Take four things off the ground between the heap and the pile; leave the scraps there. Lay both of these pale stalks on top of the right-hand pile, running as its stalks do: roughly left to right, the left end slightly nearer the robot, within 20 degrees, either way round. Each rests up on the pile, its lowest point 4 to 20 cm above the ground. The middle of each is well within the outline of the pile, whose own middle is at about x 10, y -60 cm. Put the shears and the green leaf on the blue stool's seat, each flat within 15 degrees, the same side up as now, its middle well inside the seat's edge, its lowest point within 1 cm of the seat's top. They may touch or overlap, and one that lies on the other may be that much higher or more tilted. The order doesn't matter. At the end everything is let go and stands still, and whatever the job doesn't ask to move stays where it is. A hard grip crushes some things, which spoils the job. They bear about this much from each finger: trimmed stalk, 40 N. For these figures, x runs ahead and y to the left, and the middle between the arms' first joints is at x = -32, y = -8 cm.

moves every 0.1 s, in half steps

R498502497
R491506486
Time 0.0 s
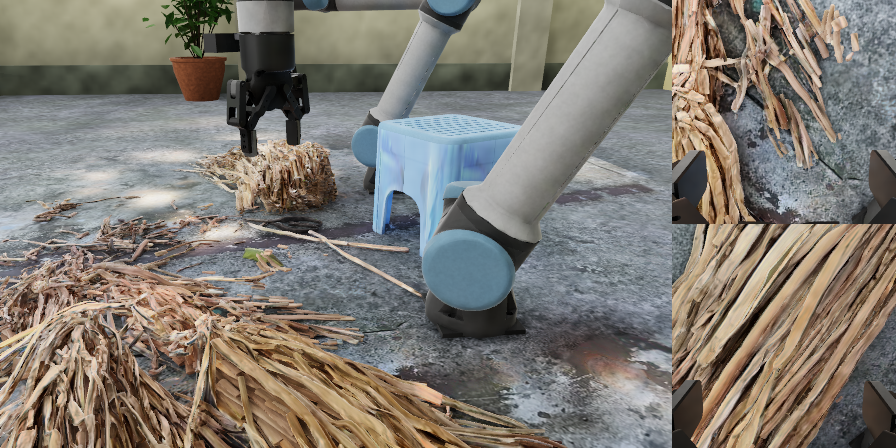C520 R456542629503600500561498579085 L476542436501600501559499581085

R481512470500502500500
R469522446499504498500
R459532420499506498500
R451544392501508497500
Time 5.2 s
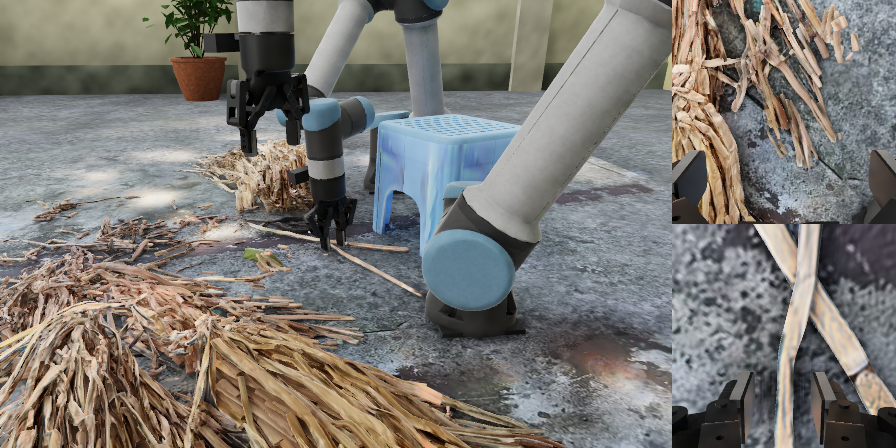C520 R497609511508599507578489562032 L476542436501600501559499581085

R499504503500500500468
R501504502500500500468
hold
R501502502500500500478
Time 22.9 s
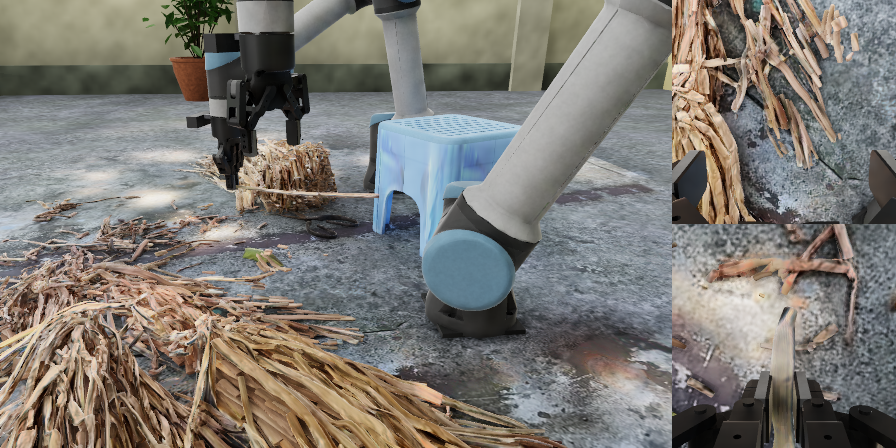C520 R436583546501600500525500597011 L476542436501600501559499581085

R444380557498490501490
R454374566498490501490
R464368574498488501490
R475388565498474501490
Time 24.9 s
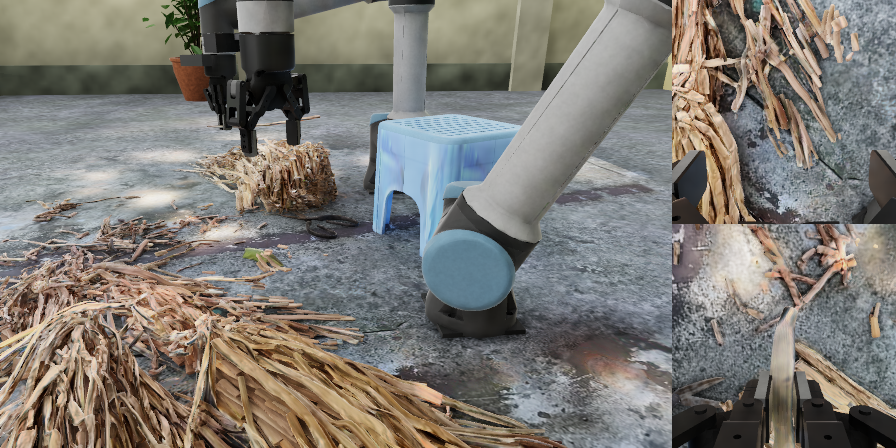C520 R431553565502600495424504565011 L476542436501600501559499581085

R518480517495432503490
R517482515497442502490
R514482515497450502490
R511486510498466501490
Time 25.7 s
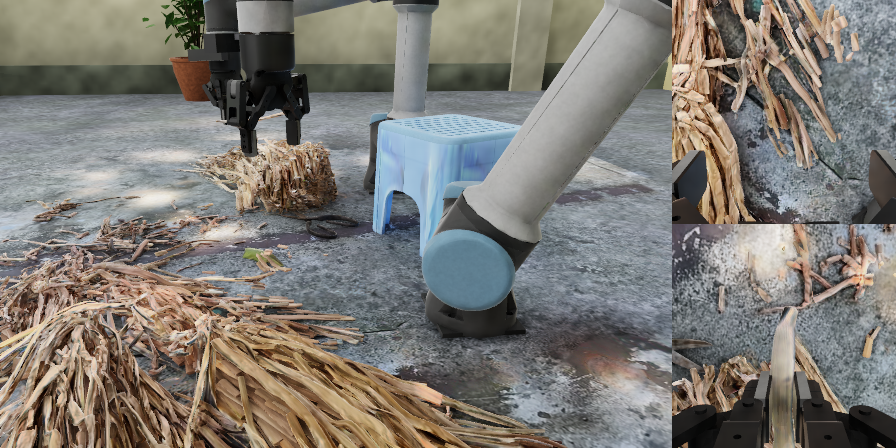C520 R433551567502600494408504538011 L476542436501600501559499581085

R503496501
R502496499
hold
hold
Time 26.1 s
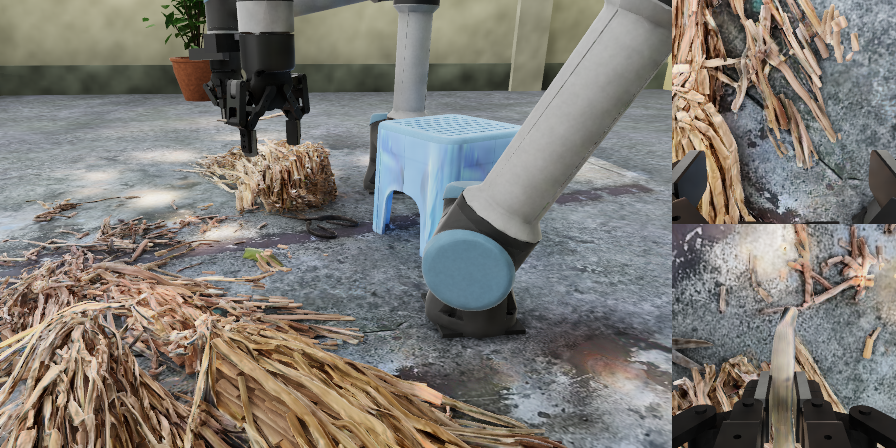C520 R434551567502600493407504538011 L476542436501600501559499581085

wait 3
R501502506500498500490
R510508520500492500490
R522518543500482500490
R537530566498470501490
R551544589498460501490
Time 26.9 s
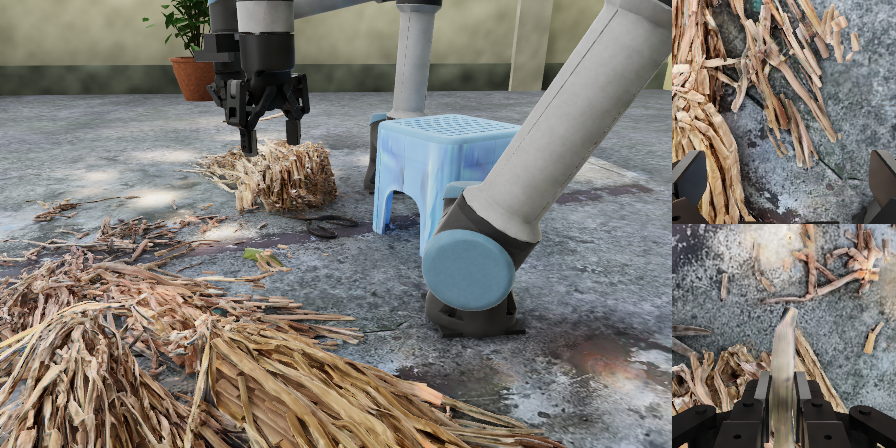C520 R436552572502600493405504532011 L476542436501600501559499581085

R568556604497450502490
R580566613497444502490
R590574613495440503490
R594580609496438505490
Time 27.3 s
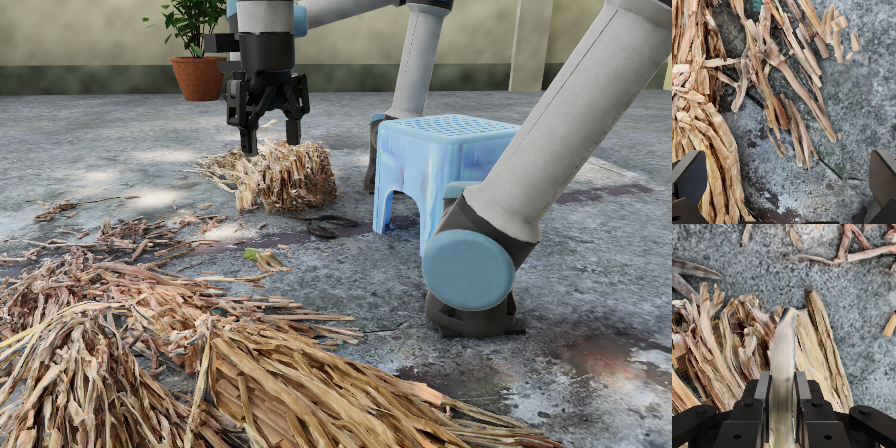C520 R445560585503600492401504510011 L476542436501600501559499581085

R594580597496440505490
R587576582496446505490
R576568565498454504490
R558552547497466502490
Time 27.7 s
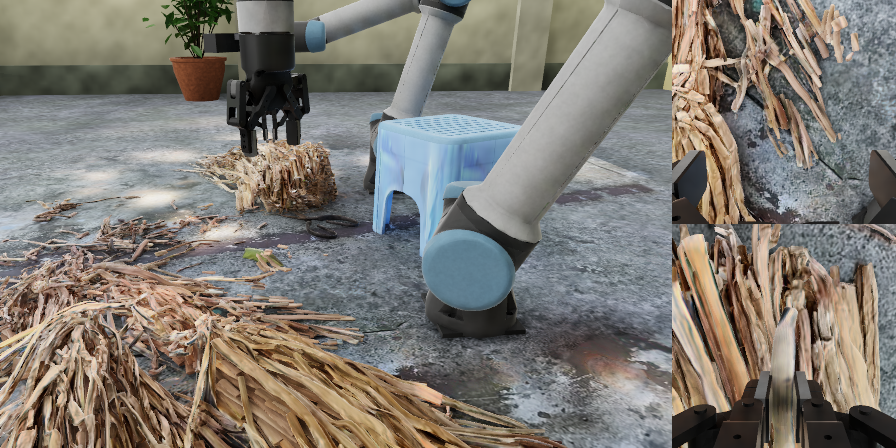C520 R456569595503600491401502487011 L476542436501600501559499581085

R538534530498478501490
R522520517498488501490
R511510510498494501490
R505506504
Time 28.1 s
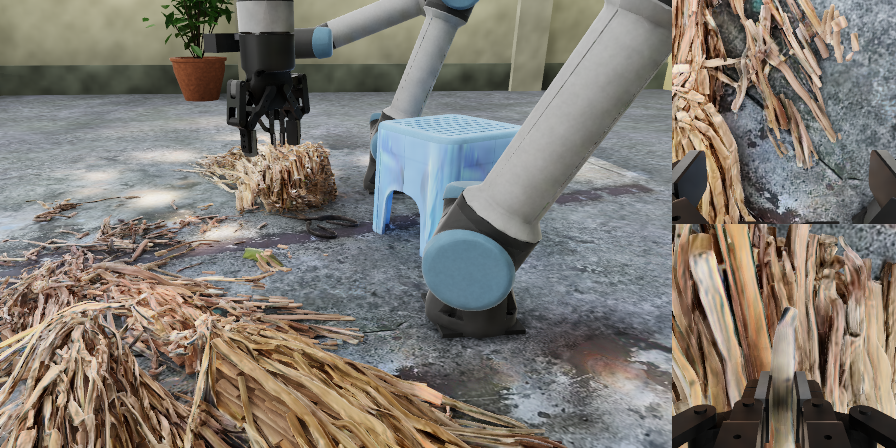C520 R459572598503600491402501480011 L476542436501600501559499581085

hold
hold
hold
hold
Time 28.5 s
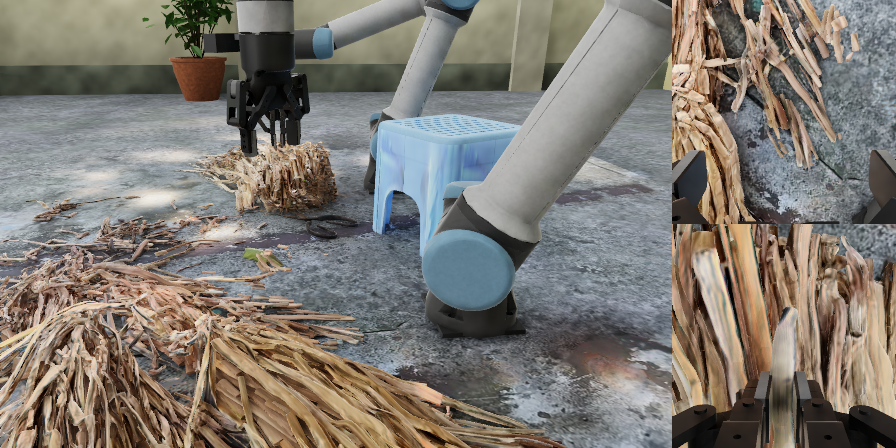C520 R459572598503600490402501480011 L476542436501600501559499581085

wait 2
R500506500
R500512500
R500518500
R500522500
R500522500
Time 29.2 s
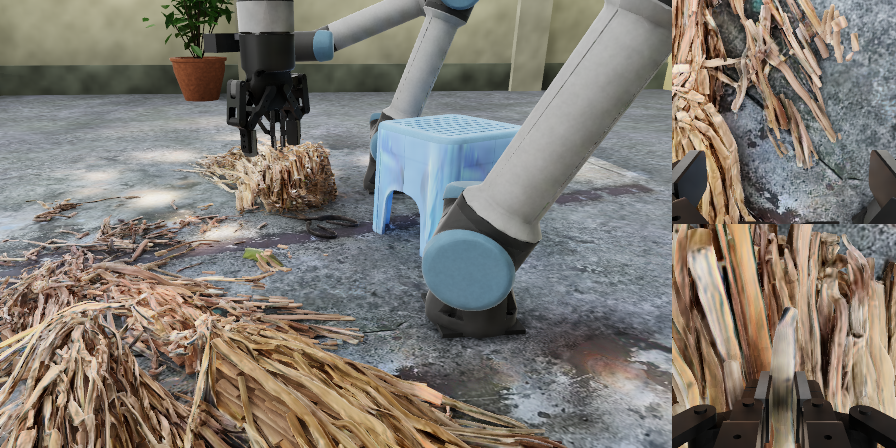C520 R459573598502600490402500480011 L476542436501600501559499581085

R500524500
R500518500502500499514
R500512500502500499514
R500508500502500499514
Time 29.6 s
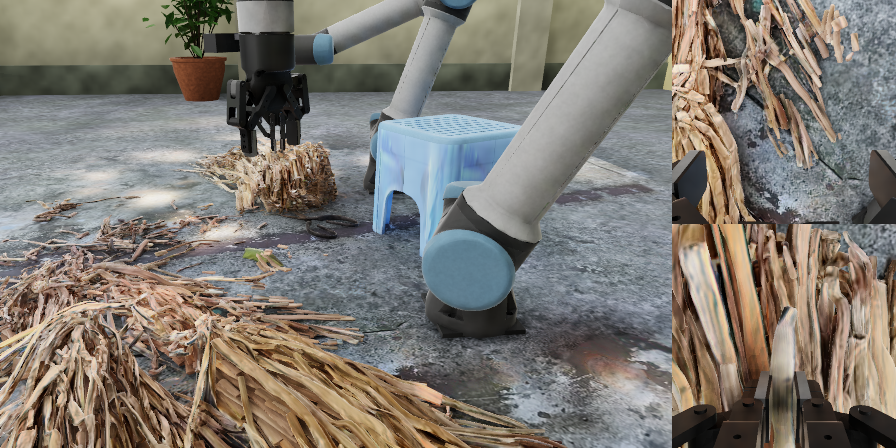C520 R459575598502600491402500480011 L476542436501600501559499581085

R502504499501500497514
R502482499501500497511
R502460499
R502434477500500500507
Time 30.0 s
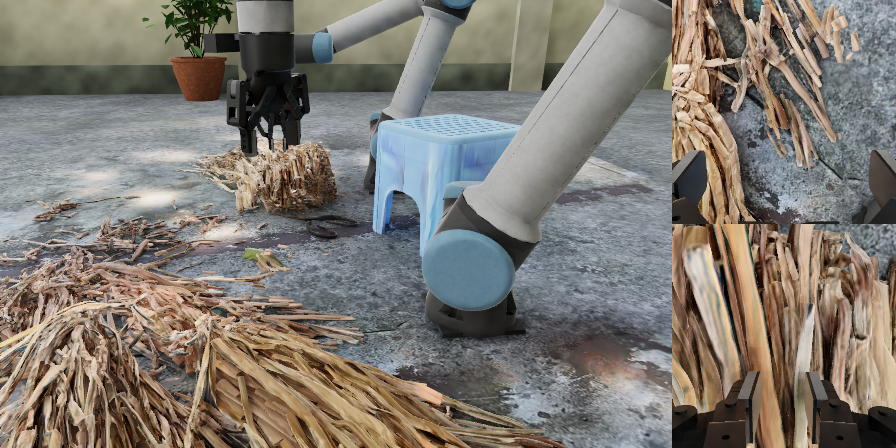C520 R459574598503600491402501480025 L476542436501600501559499581085

R504416457500500500507
R504404424500500500517
R508400396500500500517
R509396376500500500522
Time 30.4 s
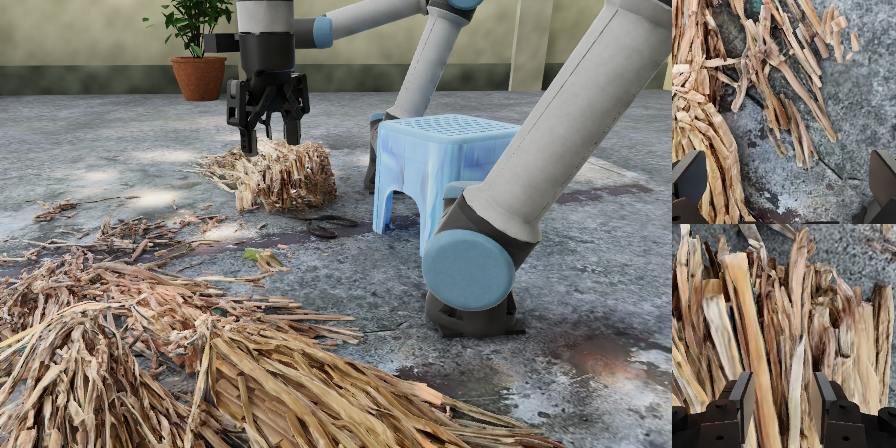C520 R460564591503600491402501480035 L476542436501600501559499581085

R511396363500500500520
R512398360500500500523
R512398358500500500520
R512412377500500500518
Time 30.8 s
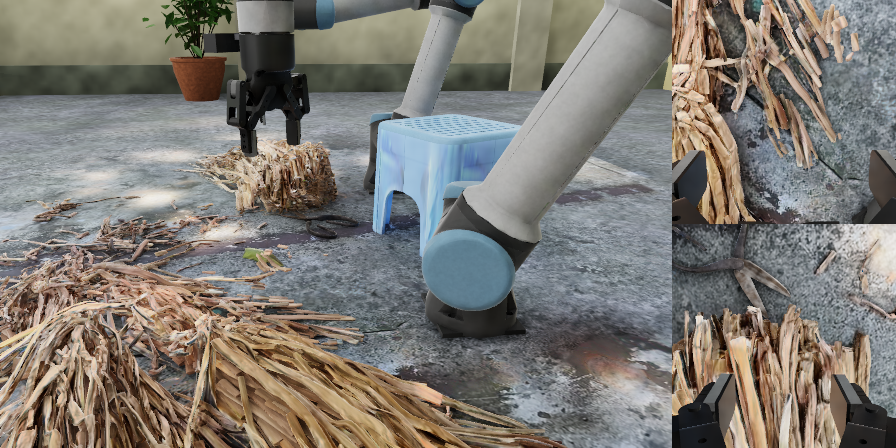C520 R461553576503600491402501480051 L476542436501600501559499581085

R510426395500500500514
R506448427500500500508
R505468455500500500505
R503482475
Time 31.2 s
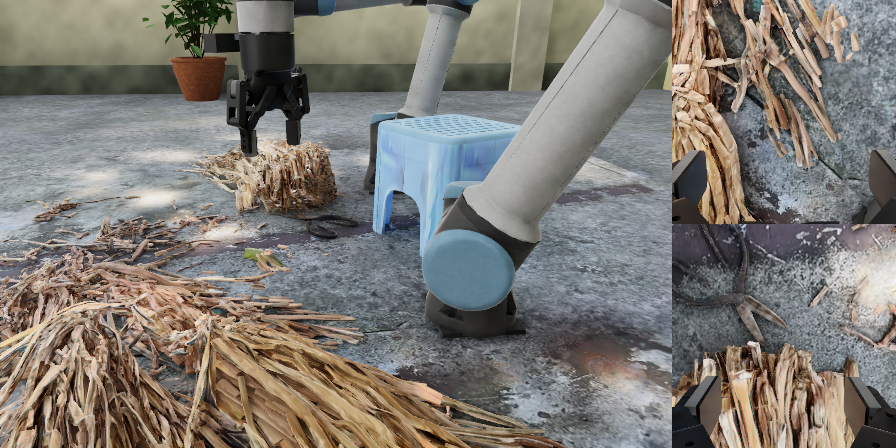C520 R462545564503600491402501480066 L476542436501600501559499581085

R501490487
R500494493
R500496496
R499496498
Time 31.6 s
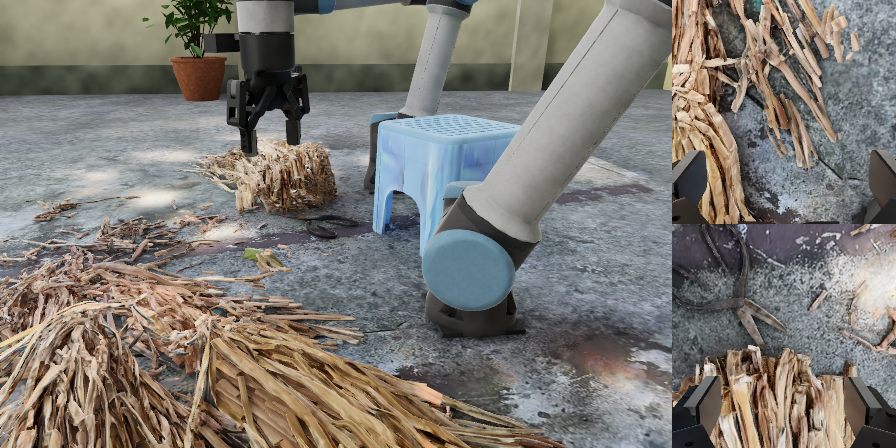C520 R462544563503600491402501480066 L476542436501600501559499581085

hold
hold
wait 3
R503516493501494502500
R509554478501482502500
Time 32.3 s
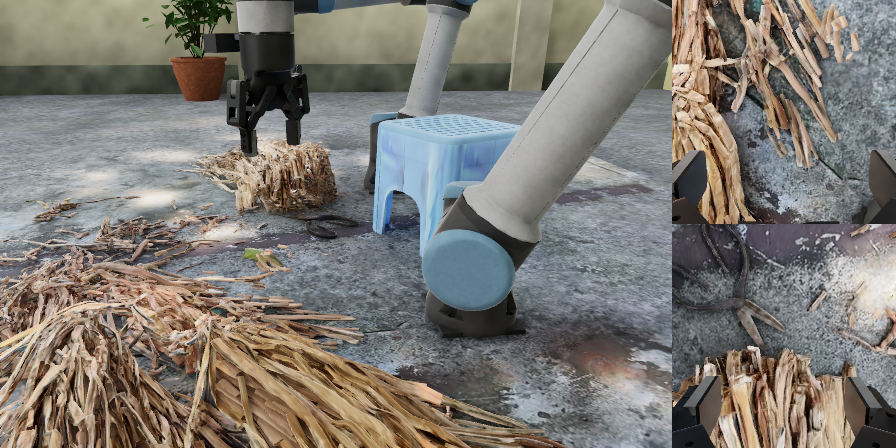C520 R462544563503600491402501479066 L476542436501600501559499581085

R523610455502462503500
R547672432503442505500
R579726419505424504500
R573690435505436504500
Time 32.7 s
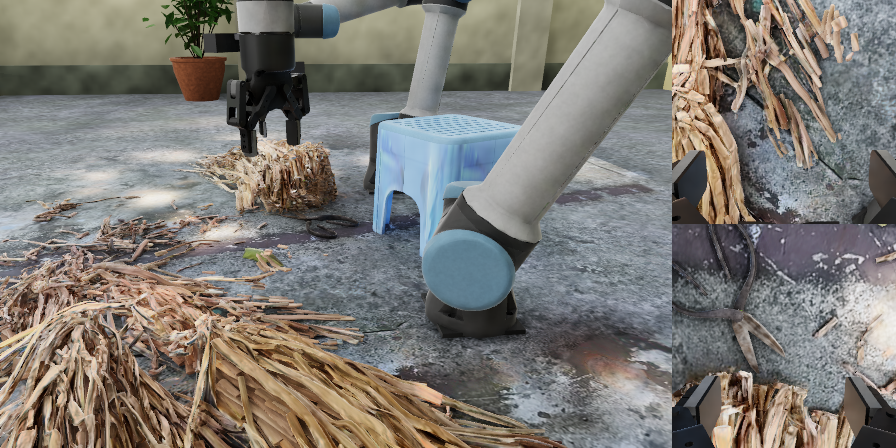C520 R465558557503600492407500463066 L476542436501600501559499581085

R602708441505428504500
R627712453505424504500
R607668468505438504500
R621666478505436504500
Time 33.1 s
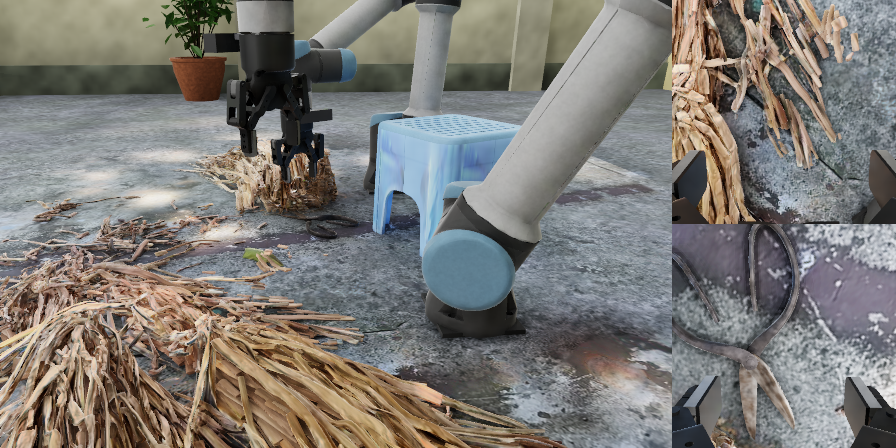C520 R479585549503600495424499435066 L476542436501600501559499581085

R617646490504442502500
R602620497504450502500
R575586503503464501500
R548552505503478501500
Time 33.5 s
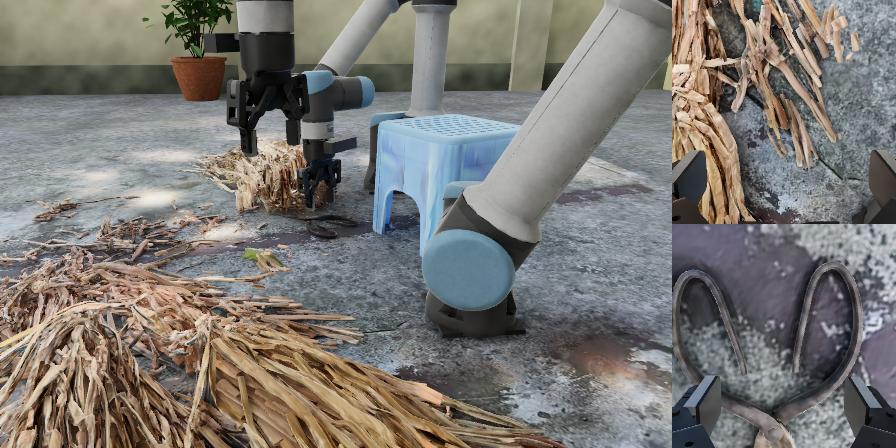C520 R491600548503600497439500421066 L476542436501600501559499581085

R527530505503488501500
R515516505
R508508505
R505506504
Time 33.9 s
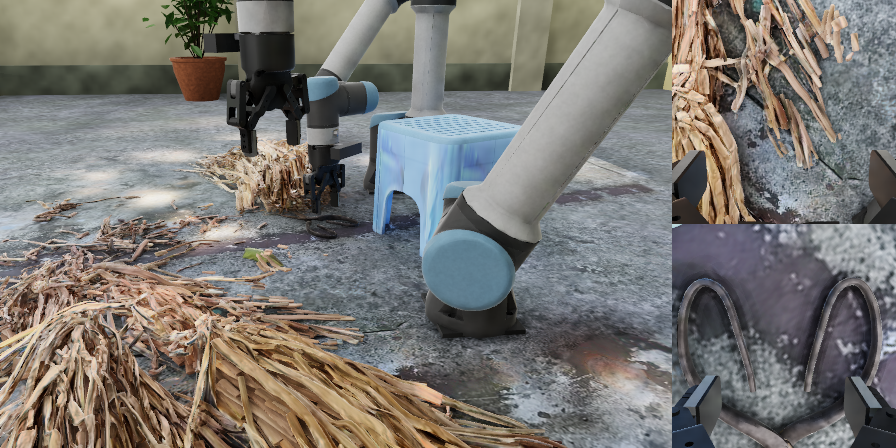C520 R493602548503600498442500418066 L476542436501600501559499581085

R504504502
hold
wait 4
R499508498
R502516499
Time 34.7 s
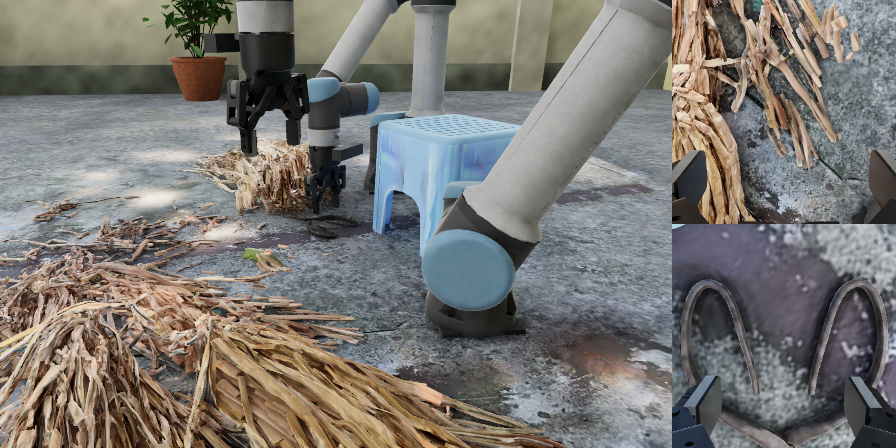C520 R493603548503600499443501418066 L476542436501600501559499581085

R503524498498498501500
R505528497
R507528496
R507526496
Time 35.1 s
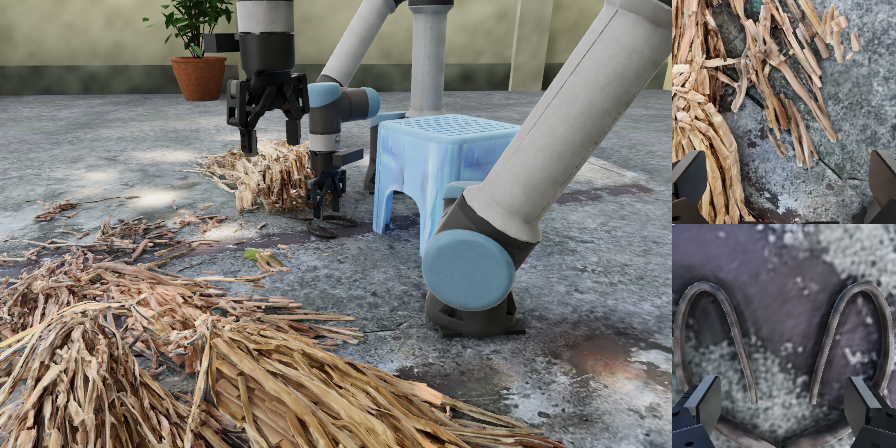C520 R494606548502600498443500418066 L476542436501600501559499581085

R505524497
R503522498
R503520498
R502520499
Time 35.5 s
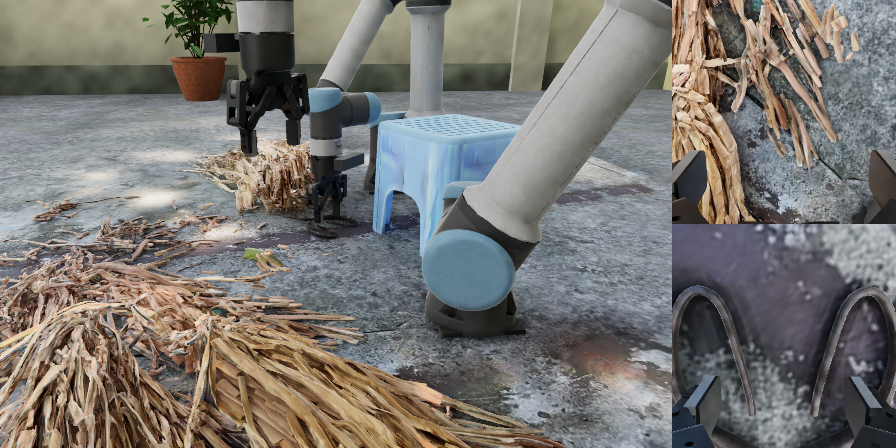C520 R494609548502600498443500418066 L476542436501600501559499581085

R502516499
R502514499
R502514499
R502512499
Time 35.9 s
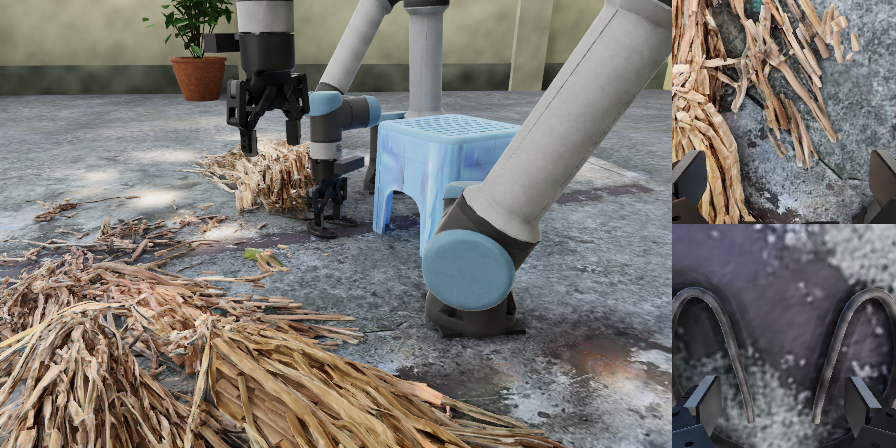C520 R494610548502600498443500418066 L476542436501600501559499581085

R502512499
R502510499
R502508499
R502508499
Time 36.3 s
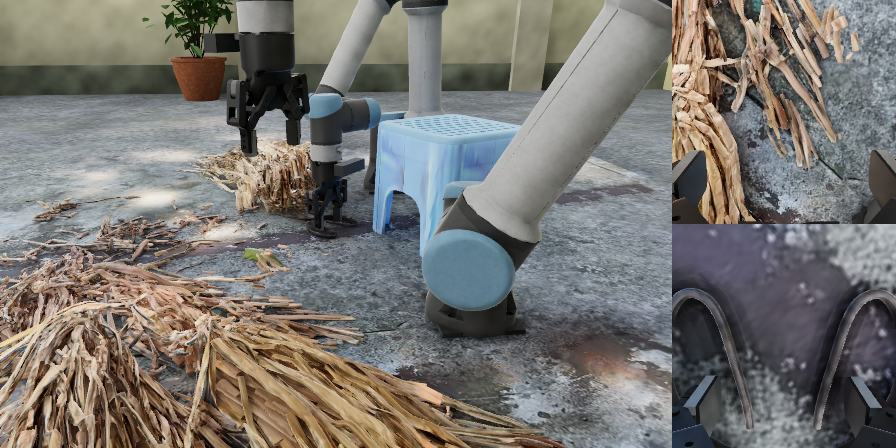C520 R494612548502600498443500418066 L476542436501600501559499581085

R502506499
R502506499
R500504500
R500500500499500498493
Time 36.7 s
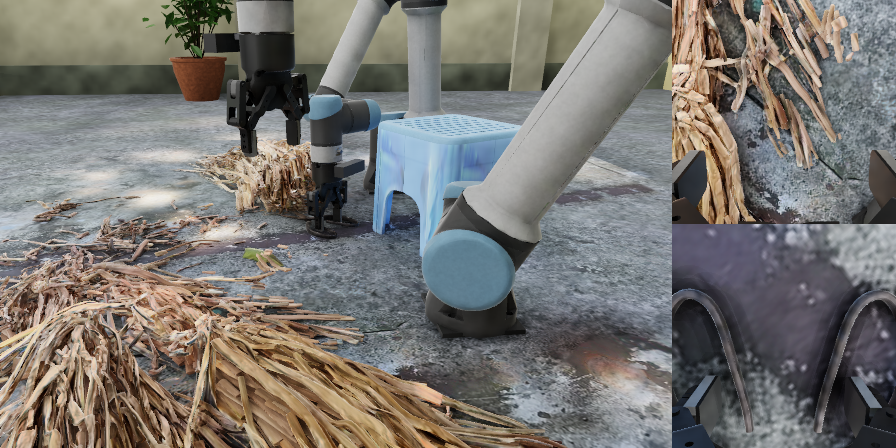C520 R494612548502600498443500418066 L476542436501600501559499581085

R500496500499500498493
R500494500499500498485
R500492500500500500485
R499492498500500500482
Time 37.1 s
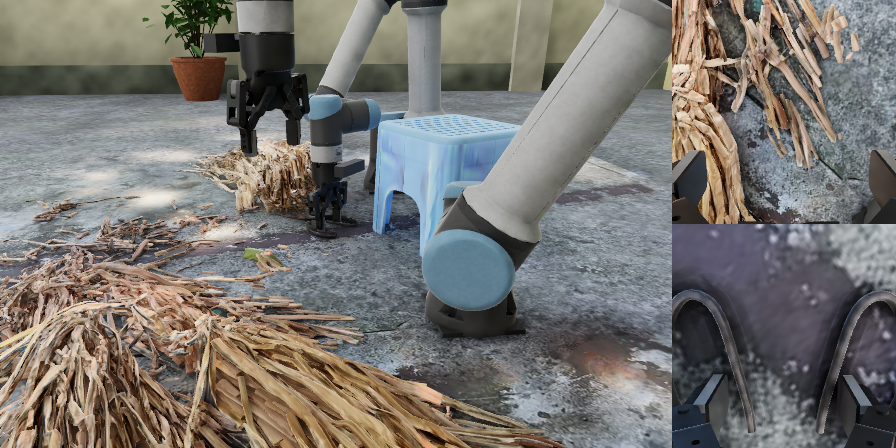C520 R495612548503600498443500418056 L476542436501600501559499581085

R499490498500500500484
R498490497500500500480
R498490497500500500483
R496490498500500500479
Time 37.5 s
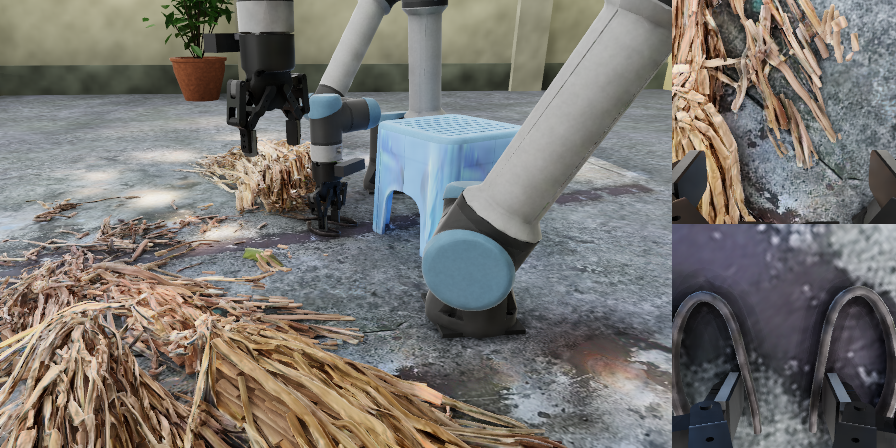C520 R495612548503600498443501418040 L476542436501600501559499581085

R496490498498500501482
R496492498498500501479
R496494498498500501482
R496494498500500500480
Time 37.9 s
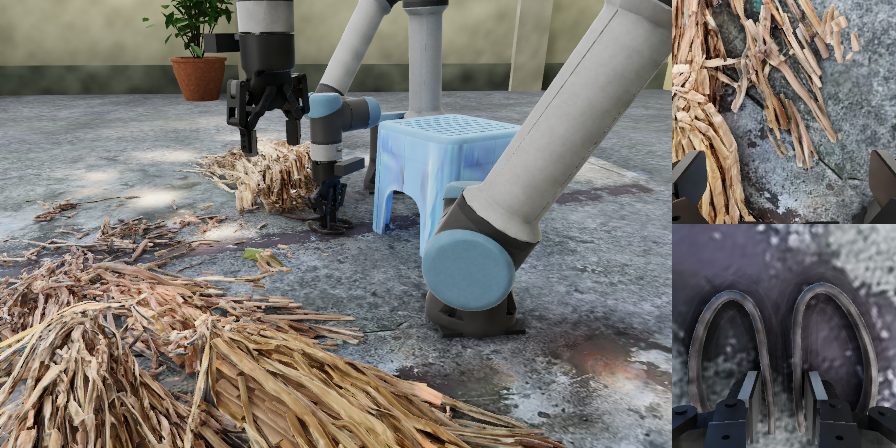C520 R495611548503600498443500418022 L476542436501600501559499581085

R496496498500500500483
R498496497500500500489
R498496497498500501492
hold
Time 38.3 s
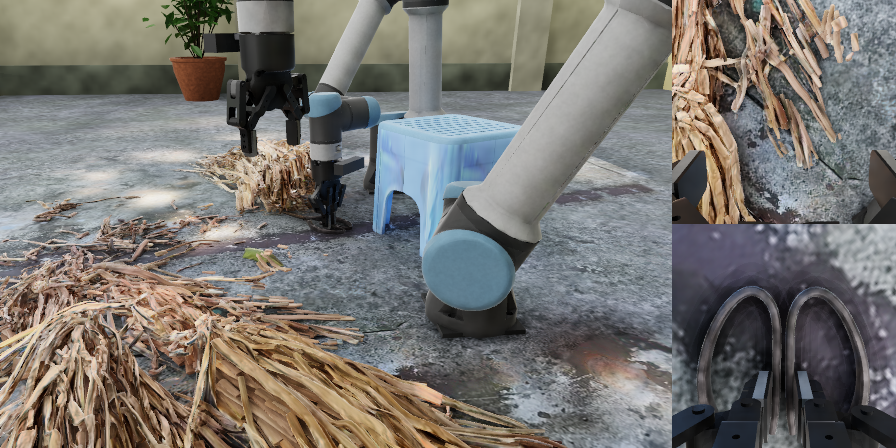C520 R495611548503600498443500418013 L476542436501600501559499581085

R499498498498500501495
R500498500500500500495
hold
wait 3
R500502500500500500487
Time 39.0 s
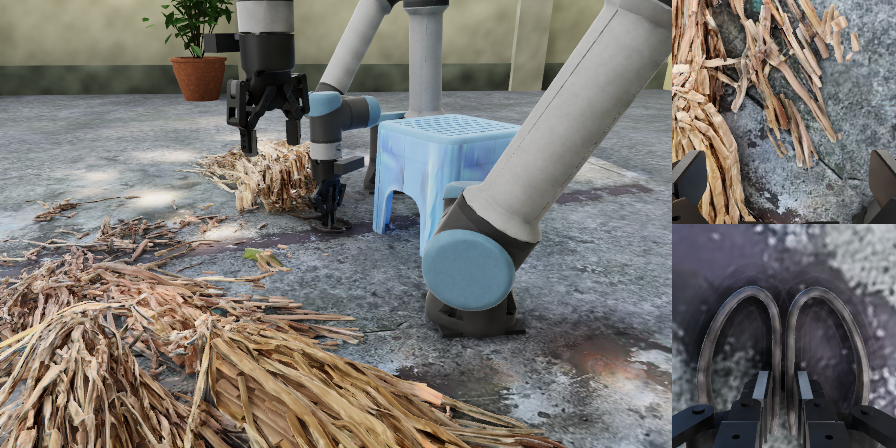C520 R495611548503600498443500418013 L476542436501600501559499581085

hold
hold
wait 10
R498484489
R495468477
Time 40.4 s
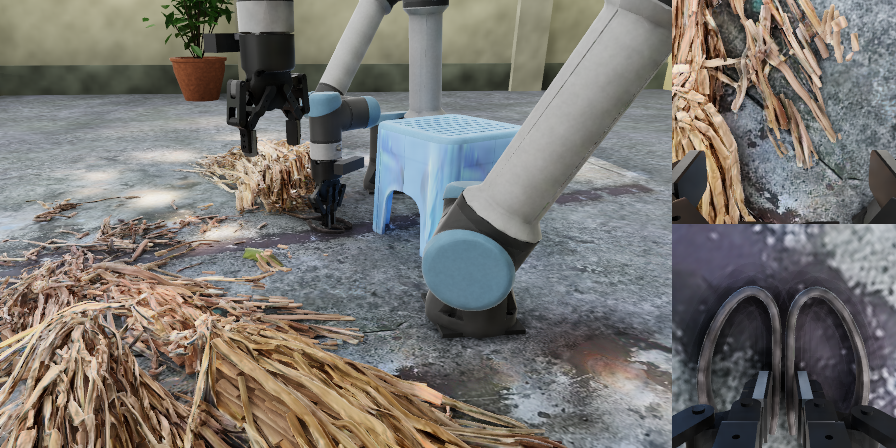C520 R494611548503600498443500418013 L476542436501600501559499581085

R490452454
R485438434
R487424435
R491412440
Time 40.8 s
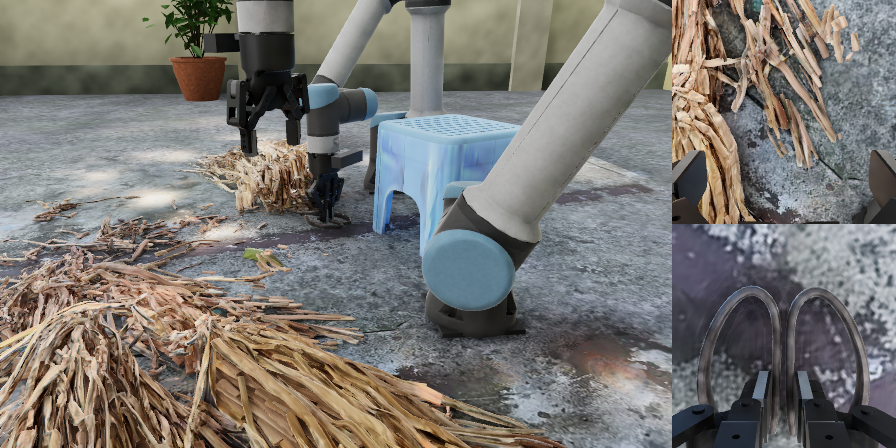C520 R493604542503600498443501418013 L476542436501600501559499581085

R501400450498502501490
R511392453498506501490
R528376442498514501490
R542364428500522500490
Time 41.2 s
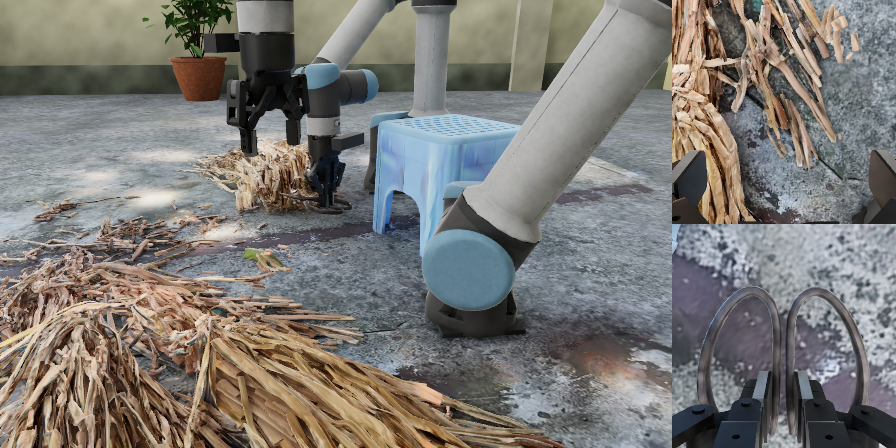C520 R494593536503600498441501419013 L476542436501600501559499581085

R556352415500528500490
R546382431500524500490
R550378426498526501490
R555372425498526501490
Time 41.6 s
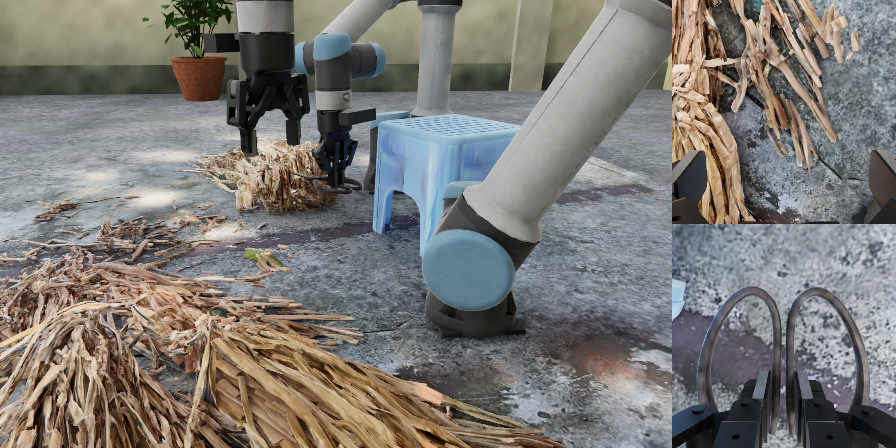C520 R500578527503600498433501426013 L476542436501600501559499581085

R563360420498528501490
R552386436498522501490
R560378441498524501490
R568370446498528501490
